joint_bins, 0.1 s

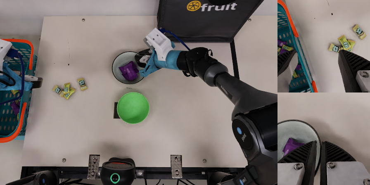R joints 16 114 -66 80 31 -95, 429 -23 202, 39 65 -65, 76 -63 -18, 7. L joints 17 82 -60 -17 55 45, 320 330 278, 37 -13 -92, -32 -95 1, 65. Camera 109 -25 847, 27 1 -96, 0 -100 -1

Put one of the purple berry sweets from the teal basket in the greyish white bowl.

128 128 128 128 128 128 0 142 131 125 132 127 127 175
